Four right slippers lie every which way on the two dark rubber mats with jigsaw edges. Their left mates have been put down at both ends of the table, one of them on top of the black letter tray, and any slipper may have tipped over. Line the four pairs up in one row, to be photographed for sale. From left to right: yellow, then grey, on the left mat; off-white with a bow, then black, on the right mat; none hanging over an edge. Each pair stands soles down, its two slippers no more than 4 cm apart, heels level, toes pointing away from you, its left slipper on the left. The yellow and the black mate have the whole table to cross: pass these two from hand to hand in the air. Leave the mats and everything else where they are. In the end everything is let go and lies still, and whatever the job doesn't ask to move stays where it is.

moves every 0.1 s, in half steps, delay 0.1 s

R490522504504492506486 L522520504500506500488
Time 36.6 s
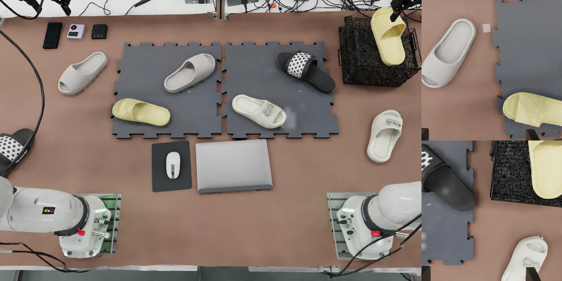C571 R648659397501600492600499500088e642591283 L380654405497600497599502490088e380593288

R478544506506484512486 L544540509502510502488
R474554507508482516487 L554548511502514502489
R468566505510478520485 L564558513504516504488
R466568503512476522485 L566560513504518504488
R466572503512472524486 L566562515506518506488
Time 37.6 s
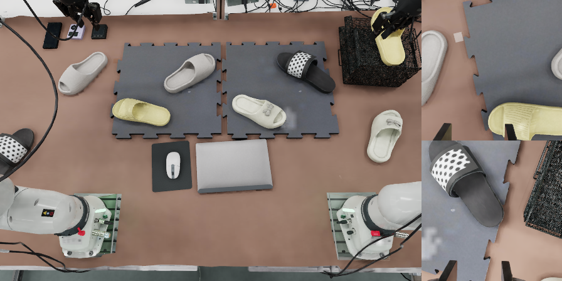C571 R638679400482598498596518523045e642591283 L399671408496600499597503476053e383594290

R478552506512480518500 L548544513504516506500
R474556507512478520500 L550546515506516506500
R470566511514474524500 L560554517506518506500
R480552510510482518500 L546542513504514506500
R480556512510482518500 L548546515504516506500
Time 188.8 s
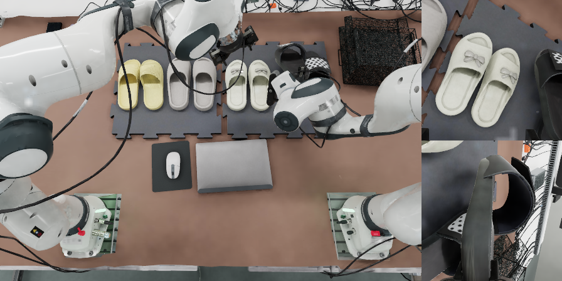C571 R587712388538553576501417556024e625593283 L523678382527593525587466535088e410602293

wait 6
R500512504500496500490
R500528510500494500490
R502540510500494500490
R502554506
R500556502
R498552500
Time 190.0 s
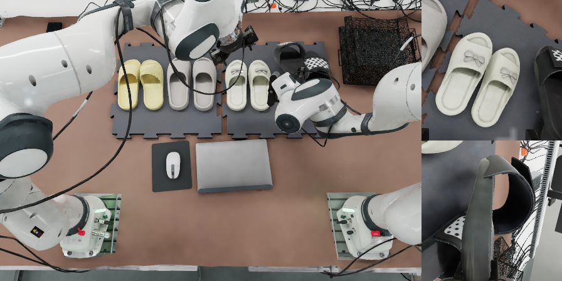C571 R587715389536551579499416554024e624594284 L523678382527593525587466535088e410602293

R498538502
R498526504
R498516506498498500525
R498512506498500500525
R498512506498500502525
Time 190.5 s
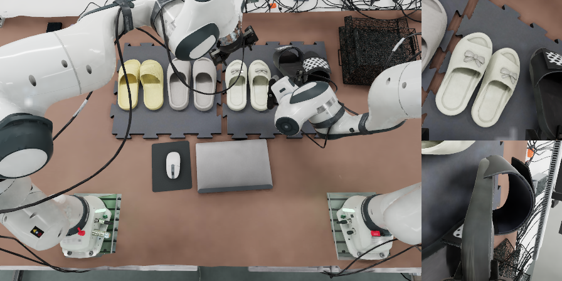C571 R587719389535551578499417555028e623595287 L523678382527593525587466535088e410602293

R498514504496500502516
R498516502
R496514500
R496510500
R496504500
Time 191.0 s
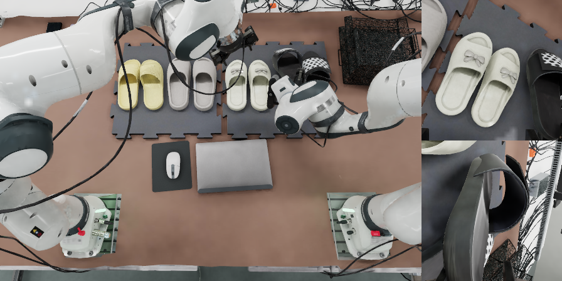C571 R587720389535552578500417556049e623595288 L523678382527593525587466535088e410602293

hold
R498498498
R498498498
hold
R500510490
R500522484
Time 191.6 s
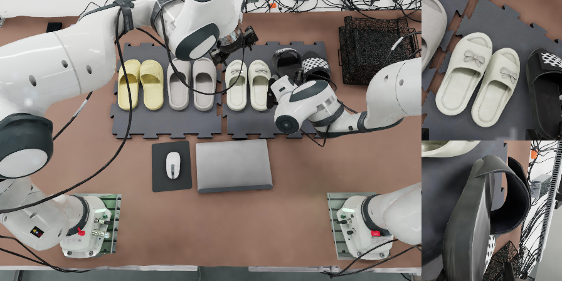C571 R587721390535553578500417556049e622595289 L523678382527593525587466535088e410602293

R501550472
R505574462
R507568466
R511574468
R511576472
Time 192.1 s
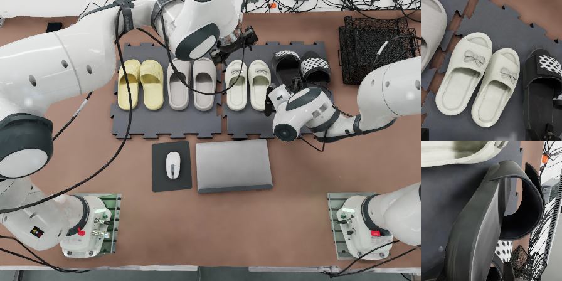C571 R585730385533554577500418558049e619598293 L523678382527593525587466535088e410602293

R508566476504502498500
R508568480504502498500
R506568486504504498500
R504556492504504498500
R502544496504504498500
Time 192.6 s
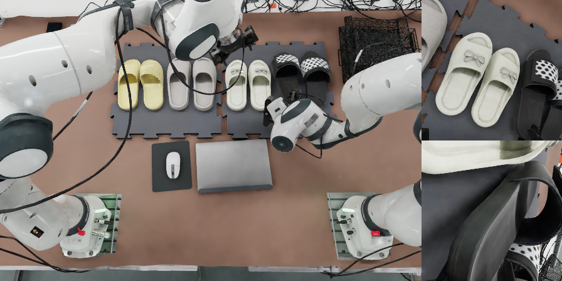C571 R586744381534554577499418558049e614603300 L523678382527593525587466535088e410602293

R502524490
R502508482
R503496468
R505490456
R509490444
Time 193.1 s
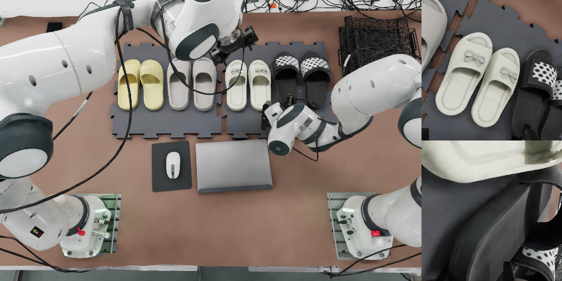C571 R585749379534554577499418558049e611607303 L523678382527593525587466535088e410602293

R513488434
R511474430504504498500
R507460430504506498500
R509426442502506498500
R515394458504506498500
